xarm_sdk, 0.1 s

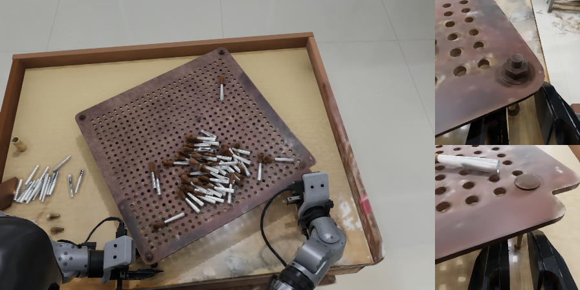R 330 -395 23, 93 17 -34, 18 -98 -1, 16. L 141 -104 24, 11 -91 -41, -99 -12 1, 23. Camera -49 -223 788, 52 1 -86, 1 -100 0
right.set_servo_cartesian([329.6, -395.5, 23.2, -178.3, -70.4, 8.6])
right.set_gripper_position(166)
left.set_servo_cartesian([140.9, -104.2, 24.3, 178.3, -65.8, -81.5])
left.set_gripper_position(241)

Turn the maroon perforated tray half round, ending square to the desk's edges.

right.set_servo_cartesian([318.7, -395.8, 25.6, -178.5, -70.4, 8.5])
right.set_gripper_position(384)
left.set_servo_cartesian([144.5, -91.5, 26.6, 180.5, -65.8, -82.7])
left.set_gripper_position(383)
